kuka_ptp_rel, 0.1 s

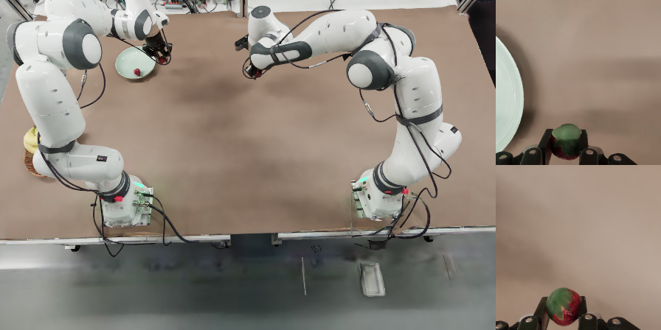R joints 35 42 9 -87 -10 130 10, 529 -45 75, 3 0 -100, 61 -79 2, 27. L joints -6 29 -6 -108 3 139 -13, 627 403 82, 1 -1 -100, 0 -100 1, 25. Camera -312 24 1131, 35 -1 -94, -3 -100 0

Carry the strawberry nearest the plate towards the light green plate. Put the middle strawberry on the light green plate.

R: PTP_REL {A1 1.18, A2 0.82, A3 -0.13, A4 1.46, A5 0.02, A6 -0.64, A7 1.94}
R: GRIP(0.0)
L: PTP_REL {A1 0.94, A2 0.70, A3 0.23, A4 1.28, A5 -0.12, A6 -0.57, A7 1.27}
L: GRIP(0.0)
